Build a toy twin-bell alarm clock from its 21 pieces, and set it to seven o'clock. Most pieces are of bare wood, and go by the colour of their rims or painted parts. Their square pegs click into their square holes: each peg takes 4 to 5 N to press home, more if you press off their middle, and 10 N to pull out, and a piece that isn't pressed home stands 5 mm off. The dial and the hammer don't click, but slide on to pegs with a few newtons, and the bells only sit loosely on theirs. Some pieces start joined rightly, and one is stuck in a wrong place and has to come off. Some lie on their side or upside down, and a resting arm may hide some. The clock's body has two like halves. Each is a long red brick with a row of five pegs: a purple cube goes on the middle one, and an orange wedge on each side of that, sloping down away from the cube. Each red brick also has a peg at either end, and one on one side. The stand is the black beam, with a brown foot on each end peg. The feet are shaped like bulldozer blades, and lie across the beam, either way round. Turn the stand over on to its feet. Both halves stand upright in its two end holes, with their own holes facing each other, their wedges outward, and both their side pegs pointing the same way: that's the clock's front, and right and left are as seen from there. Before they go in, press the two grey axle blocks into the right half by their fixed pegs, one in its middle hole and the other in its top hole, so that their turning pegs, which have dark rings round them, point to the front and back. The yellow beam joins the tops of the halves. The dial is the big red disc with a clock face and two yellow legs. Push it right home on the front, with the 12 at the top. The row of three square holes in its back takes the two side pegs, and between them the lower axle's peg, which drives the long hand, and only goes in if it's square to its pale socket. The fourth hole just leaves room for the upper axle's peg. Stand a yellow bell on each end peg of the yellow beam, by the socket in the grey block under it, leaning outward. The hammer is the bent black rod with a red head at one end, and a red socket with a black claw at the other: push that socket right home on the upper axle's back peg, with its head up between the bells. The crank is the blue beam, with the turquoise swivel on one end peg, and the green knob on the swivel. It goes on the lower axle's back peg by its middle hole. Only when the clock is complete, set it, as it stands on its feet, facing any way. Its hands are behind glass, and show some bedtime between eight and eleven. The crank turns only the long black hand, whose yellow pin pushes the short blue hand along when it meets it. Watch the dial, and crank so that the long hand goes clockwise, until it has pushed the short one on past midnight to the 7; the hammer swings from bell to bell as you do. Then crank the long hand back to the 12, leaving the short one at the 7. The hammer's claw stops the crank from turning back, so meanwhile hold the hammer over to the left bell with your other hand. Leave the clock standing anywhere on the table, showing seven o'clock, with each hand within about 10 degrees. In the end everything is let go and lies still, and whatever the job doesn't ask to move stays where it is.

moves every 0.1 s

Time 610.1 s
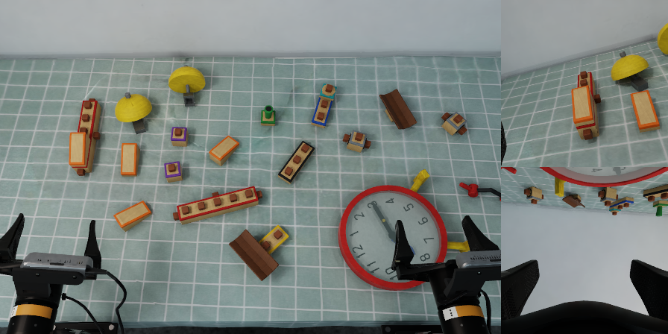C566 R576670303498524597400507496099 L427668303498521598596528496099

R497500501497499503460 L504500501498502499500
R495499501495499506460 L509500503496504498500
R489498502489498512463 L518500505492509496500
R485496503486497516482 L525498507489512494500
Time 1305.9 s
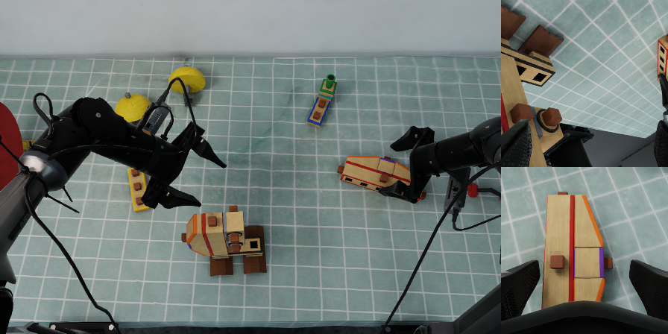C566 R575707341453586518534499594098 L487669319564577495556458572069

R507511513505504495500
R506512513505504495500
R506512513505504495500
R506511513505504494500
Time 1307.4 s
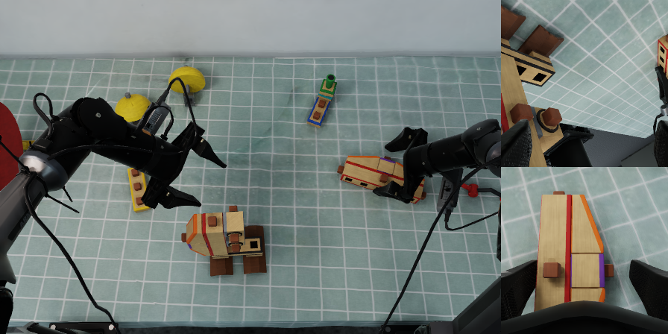C566 R573710342452586518534499594098 L487669319564577495556458572069

R510505510504504494500
R509505510504504494500
R510505510505504494500
R511505510505504494500
R511505510504504494500
R510504511504504495500
R510504511505504495500
R511504511505504495500
R510504511504504494500
R510504511504504494500
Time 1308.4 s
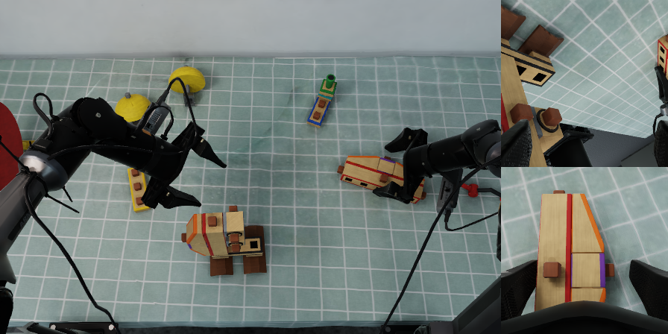C566 R573711342453586518534499594098 L487669319564577495556458572069

R510504511505504495500
R510504511505504495500
R510504511505503494500
R510504511505503494500
R510504511505504495500
R511504511504504495500
R510504511504504494500
R510504511505504495500
R510504511505504495500
R511504511505503494500
R510504511505503494500
R510504511505504495500
R510504511505504495500
R510504511505503494500
R510504510504503494500
R510504510504504495460
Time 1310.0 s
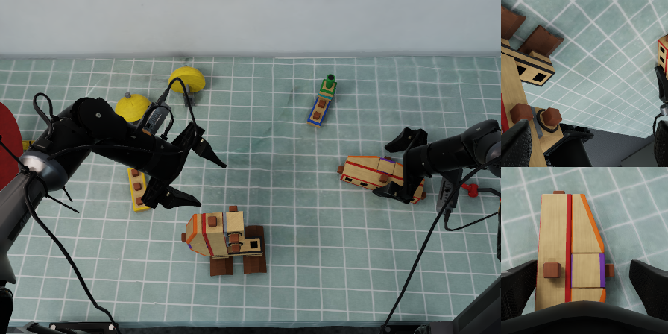C566 R573711342453586518534499594091 L487669319564577495556458572069

R510504511505504495460
R510504511505504494460
R510504511505504494460
R510504511505504494460
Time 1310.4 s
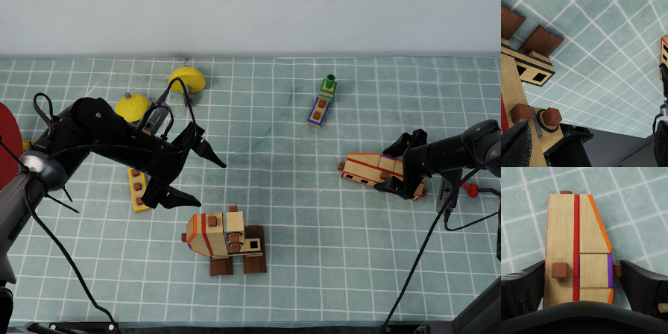C566 R573711342452586518534499594074 L487669319564577495556458572069

R511504511505504494460
R511504511505504494490
R511504511505504494490
R511504511505504494490
R511504511505504494490
R510504510504504495490
R510504510504504495490
R510503509504503495490
R510504509504503495490
R509500509504503495490
R509495509504503496490
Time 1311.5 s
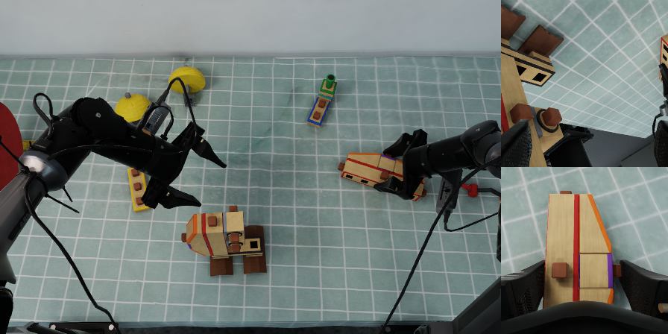C566 R573710342453586519535499594074 L487669319564577495556458572069

R509488509504503496490
R508480508503503496490
R506472508503503496490
R503466506503502498490
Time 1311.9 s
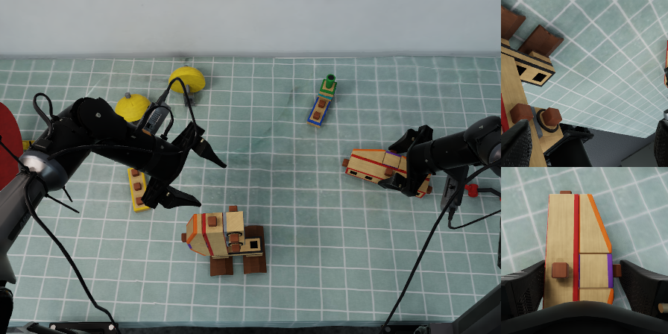C566 R574706342457588521537496593074 L487669319564577495556458572069

R502466505503501499490
R501468505
R501477505
R501485505
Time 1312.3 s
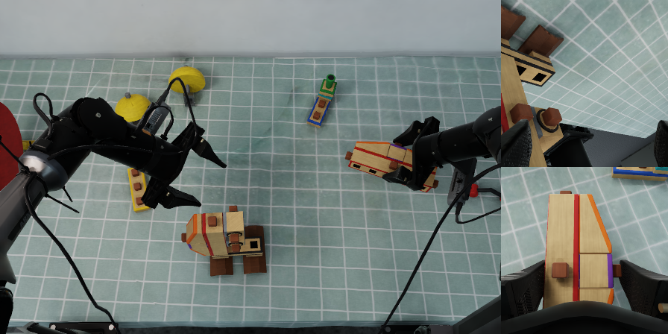C566 R574699342457588521537496593074 L487669319564577495556458572069

R502491506
R502492506
R502492506
R502492507
R502492506
R502492506
R502492507
R502492506
R502492506
R502493506
R502493506
R502492507
R502492506
R502492506
R502493506
R502493506
R502492506
R502492506
R502492507
R502492507
R502492506
R502493506
R502493506
R502493506
R502493506
R502493506
R502493506
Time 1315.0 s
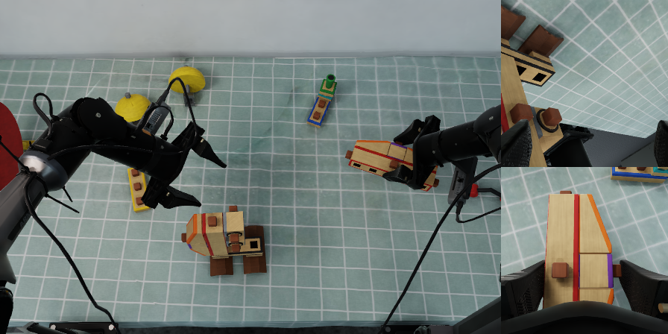C566 R574698343457588522537495593074 L487669319564577495556458572069

R502495505
R501497503
R501499501
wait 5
R498493501
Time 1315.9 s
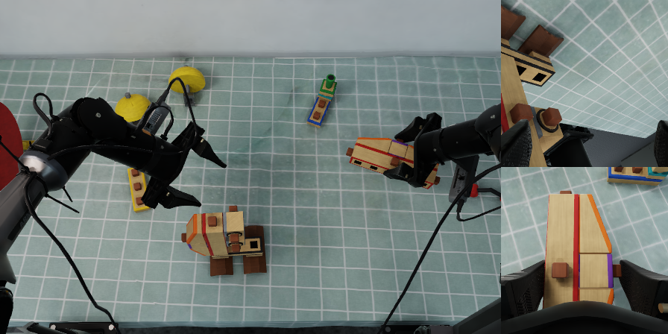C566 R575697344457588523537494593074 L487669319564577495556458572069

R493482500
R490477499
R492483499
R496493498
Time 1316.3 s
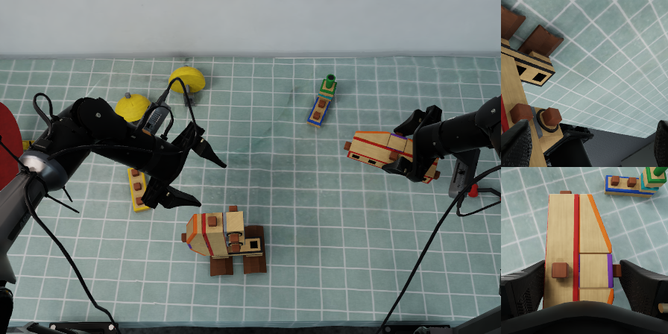C566 R572691344458587524537493593074 L487669319564577495556458572069

R499499499
hold
hold
R495499500501497500490 L501500501497498499477
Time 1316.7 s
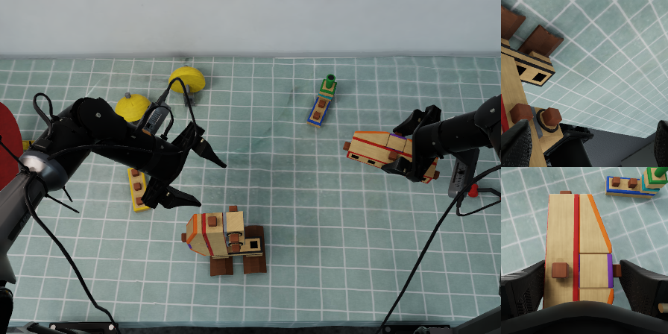C566 R572691344458588523537493593074 L487669319564577495556458572064

R492498502502495500490 L502500502495495498477
R484496505506490500490 L505501503491490495488
R478494507510487500490 L507502505487485494500
R469492509514482499490 L509504506481480492500
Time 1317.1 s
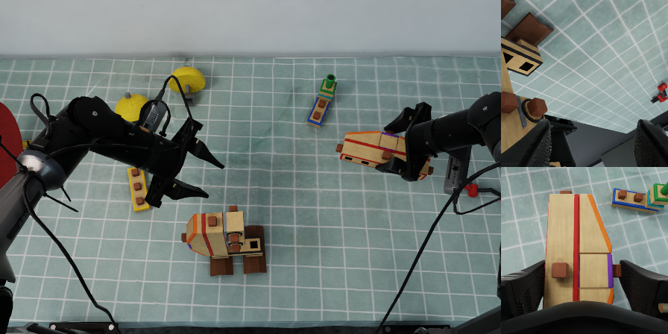C566 R567690345455586523526488596074 L488668320568573496546461580046

R464490512518479499490 L510507507476477491500
R461489511520478498490 L510508508473475490500
R459489510520478498490 L510508509472474490500
R459489507520478498490 L509507511472474490500
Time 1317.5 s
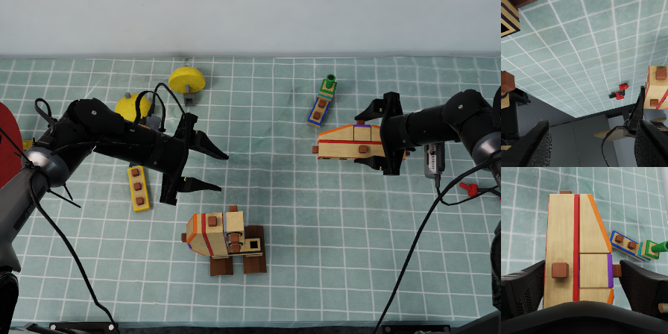C566 R554686348450582528501468595074 L492668323577564498519481596046

R459489506520478498490 L508507512472474490500
R459488504521478497490 L507508513471474489500
R459488503521478497490 L506509513471475489500
R459487501521479497490 L506509515471475489500
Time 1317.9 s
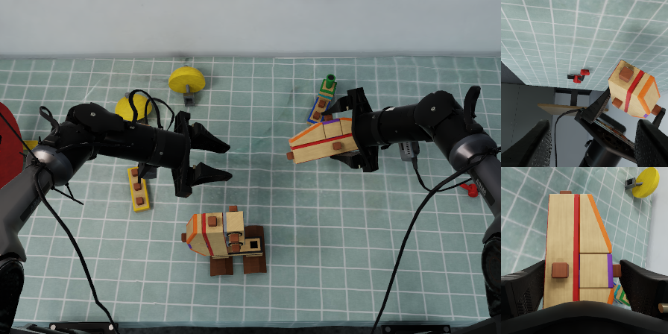C566 R539682349444577532475449582074 L494669328583555504490508599046

R459487499522479497490 L506510516470475489500
R459487497522480497490 L506511515473477490500
R459486496522480497490 L505512513475480491500
R460486494523480497490 L507513511479484493500
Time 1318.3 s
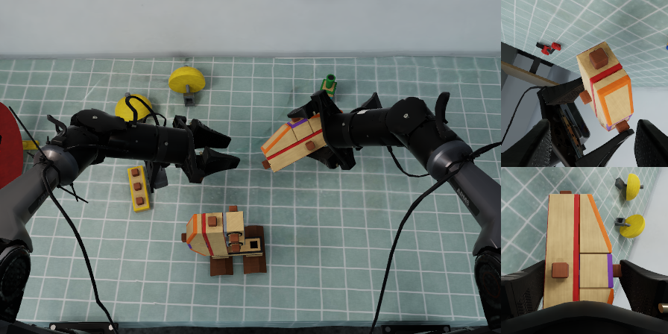C566 R525677347438571534455433559074 L496670333587548512469535589046

R461486493523480496490 L509514509482487494500
R465487492521483497490 L510514505487492496500
R470488493519485497490 L511514501491496498500
R477491494516489498490 L508512498494498499500
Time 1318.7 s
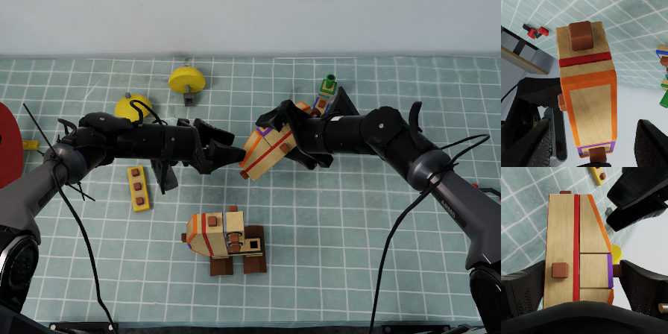C566 R512673343433566534443425532074 L498672336588546515463544581046

R482492495514491498490 L505509497495499499500
R488495498510495498490 L503508496495499499500
R492496499507497499490 L503508496496500500500
R497498501505499499490 L503508496496500500500
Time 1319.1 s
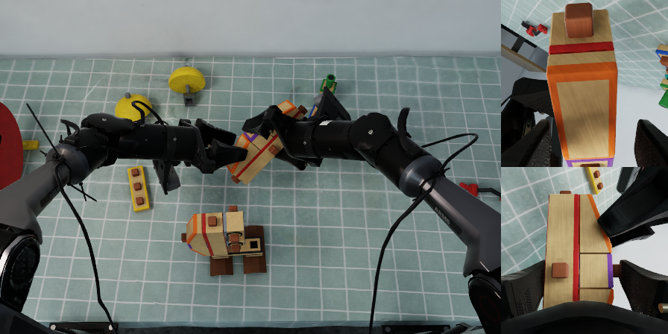C566 R507672342431563535440423521074 L499672336588545516462545581046

R500498502503500499490 L502508496496500500500
R501499503 L502508496496500500500
R501499503 L502508496496500500500
R501499503 L502508496496500500500
R501499503 L502508496496500500500
R502499504 L502508495496500500500
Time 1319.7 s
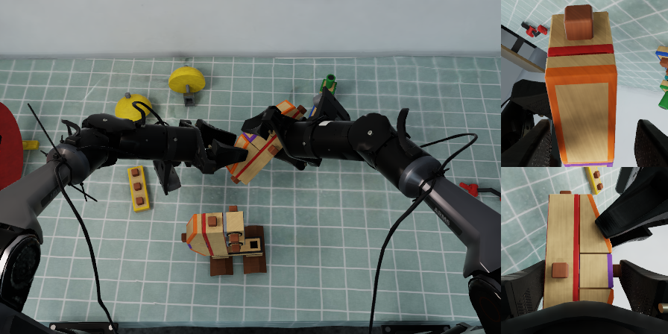C566 R507671341431563535439423520074 L499673336588546515462546580046

R502499504 L502507496496500500500
R502499504 L501504498
R501499503 L501503498
R501499503 L501502498
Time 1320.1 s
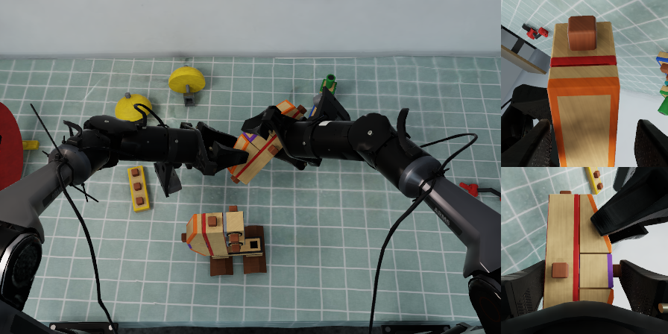C566 R507671342431563535439423520074 L499674335588546515462547580046

R501499503 L501502499
R501499503 L501502499
R501499503 L501502499
R501499502 L501502498
L501502499
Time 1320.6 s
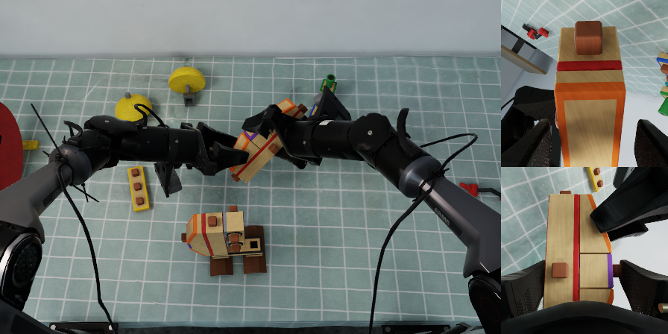C566 R508671342432563536439423520074 L499674335588546515462547579046

L500502499
L500502499
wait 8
L503501500
L506502500
L508503500500501499500
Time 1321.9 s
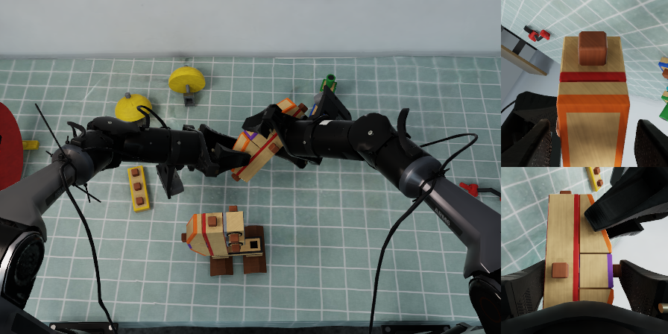C566 R508671342432563537439423519074 L501675335588546513462549579046

L508503501
L508503502500501500500
L506501502
L507500504
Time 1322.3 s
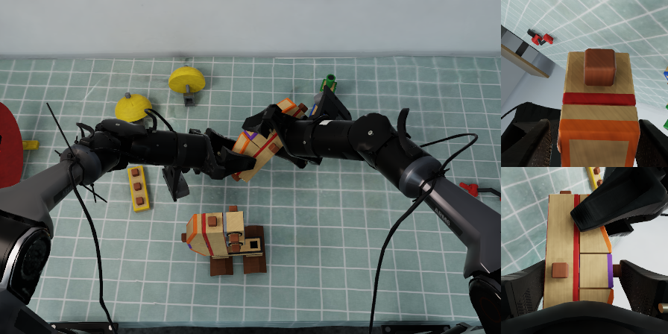C566 R508671342432563537439423519074 L503677334588546511463551578046

L507499505
L508500506
L509500506
L508499506503499499500
